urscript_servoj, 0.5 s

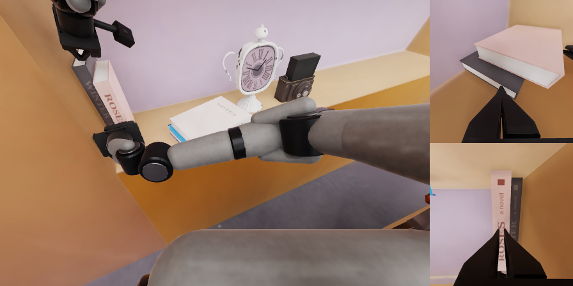R joints -56 -16 -89 -86 -112 6 -71, 449 336 110, 88 41 -22, -42 91 0, 8. L joints -123 44 -113 -79 29 48 -50, 519 396 278, 33 53 -78, -77 -32 -55, 0. Torso joints 520. Base. Camera 65 60 434, 70 1 -72, 0 -100 -1
servoj([-0.9815, -0.2745, -1.5595, -1.4967, -1.9482, 0.1122, -1.2464]) # right
rq_move(232) # right
servoj([-2.1469, 0.7620, -1.9784, -1.3749, 0.4999, 0.8416, -0.8771]) # left
rq_move(255) # left
set_torso([0.520])
set_base([0.000, 0.000, 0.0000])

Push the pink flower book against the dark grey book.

servoj([-0.9786, -0.3189, -1.5284, -1.3971, -1.9483, 0.1069, -1.1849]) # right
rq_move(230) # right
servoj([-2.1366, 0.7615, -1.9757, -1.3667, 0.5057, 0.8406, -0.8863]) # left
set_base([0.000, 0.000, -0.0001])
